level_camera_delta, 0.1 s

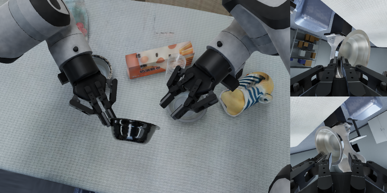R 64 550 200, -70 31 -64, 55 -34 -77, 36. L -89 571 180, 48 35 -81, 80 20 56, 8. Camera 785, 0 92 38, 100 0 0

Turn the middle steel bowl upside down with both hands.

R499496497500500504499 L494492498485501508492
